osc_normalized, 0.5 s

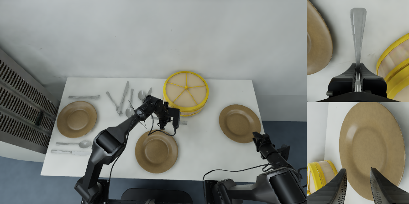R 247 -488 102, 81 10 -57, -54 -23 -81, 28. L 344 -61 74, 1 -34 -94, 98 -17 7, 6. Camera 12 -1 990, 43 2 -90, 1 -100 -2

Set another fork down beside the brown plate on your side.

[0.000, 0.000, 0.000, 0.000, 0.000, 0.000, 0.43, -0.134, -0.244, -0.103, -0.022, -0.029, -0.188, 1.00]
